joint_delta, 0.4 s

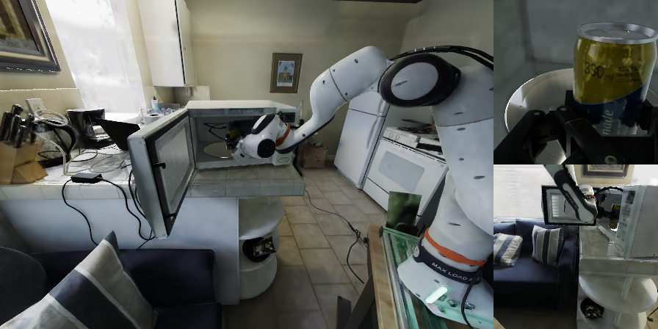R joints -3 29 -1 -98 -122 141 -45, 814 -146 718, 78 -60 -20, -61 -80 1, 58. Camera 323 587 982, 45 -79 -41, -86 -50 2

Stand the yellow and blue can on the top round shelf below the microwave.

R532399506385530460495460
